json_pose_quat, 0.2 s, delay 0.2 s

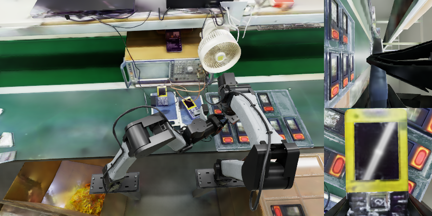R 235 -295 145, 16 -39 -91, -91 -42 2, 54. L 225 -271 140, 45 -89 -1, 1 -1 100, 14. Camera -129 16 842, 51 -1 -86, -4 -100 -2
{"right": {"position": [0.235, -0.295, 0.145], "rotation": [0.122, 0.825, -0.523, 0.177], "gripper": 0.054}, "left": {"position": [0.225, -0.271, 0.140], "rotation": [0.684, 0.692, 0.164, 0.162], "gripper": 0.014}}

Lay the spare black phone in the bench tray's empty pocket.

{"right": {"gripper": 0.045}, "left": {"position": [0.225, -0.271, 0.141], "gripper": 0.040}}
